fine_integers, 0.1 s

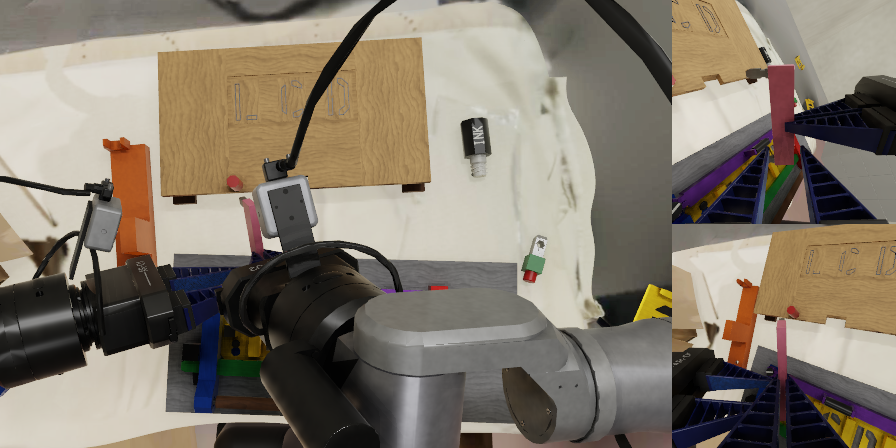R 329 60 148, 39 41 -82, 29 -90 -31, 8. L 307 79 135, 29 -91 -31, -39 -41 83, 33. Camera 304 1 749, 10 -3 -100, 0 -100 3
32922,6015,14835,-26664,-3041,-6421,763,30743,7937,13500,19143,-2026,5612,3310

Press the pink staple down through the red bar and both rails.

32923,6015,14837,-26663,-3043,-6414,0,30007,10530,14252,19220,-2052,5633,3364
